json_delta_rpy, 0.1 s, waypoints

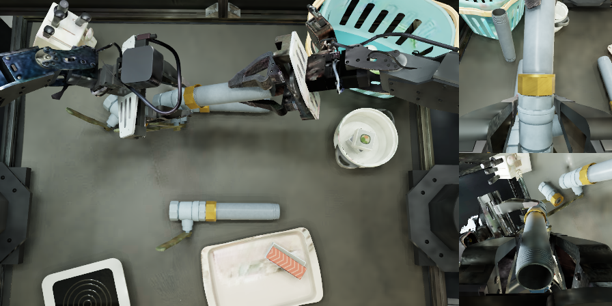R 194 -29 202, 4 88 -48, -35 -44 -83, 33. L 196 60 148, 0 -80 -59, -100 -1 1, 37. Camera 15 -5 734, 15 -2 -99, 1 -100 2

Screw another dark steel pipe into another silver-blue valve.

{"right": {"position": {"x": -4.2, "y": 1.7, "z": -3.2}, "rotation": {"roll": -2.4, "pitch": 25.3, "yaw": -14.2}, "grip": 0.00}, "left": {"position": {"x": -3.3, "y": -0.5, "z": 0.1}, "rotation": {"roll": 0.4, "pitch": -0.1, "yaw": -1.1}, "grip": 0.00}}
